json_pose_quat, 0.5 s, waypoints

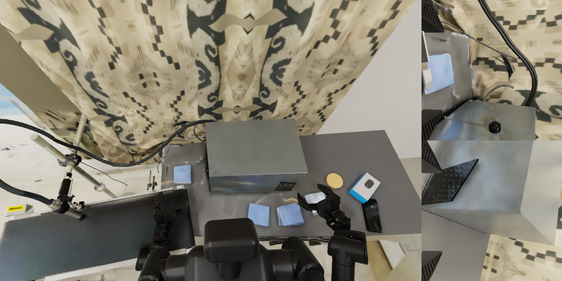R 324 -436 171, 81 25 -53, 32 -95 5, 108. L 368 228 145, 95 -16 -28, -16 -99 0, 108. Camera 6 36 1298, 49 -1 -87, -7 -100 -2
{"right": {"position": [0.324, -0.436, 0.171], "rotation": [0.057, -0.862, -0.153, -0.479], "gripper": 0.108}, "left": {"position": [0.368, 0.228, 0.145], "rotation": [0.050, 0.797, -0.064, 0.598], "gripper": 0.108}}

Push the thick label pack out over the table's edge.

{"right": {"position": [0.344, -0.398, 0.128], "rotation": [0.045, -0.884, -0.099, -0.455]}}
